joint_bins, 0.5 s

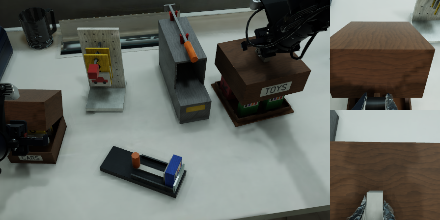R joints 5 114 107 -45 -2 -3, 522 -244 153, 56 9 -82, 17 -99 0, 14. L joints -2 82 43 5 7 6, 406 271 110, 81 -15 -57, -17 -98 1, 18. Camera -37 54 602, 67 -10 -73, -14 -99 0

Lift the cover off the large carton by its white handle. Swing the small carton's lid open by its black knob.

130 36 18 146 130 129 0 122 162 195 95 123 125 0
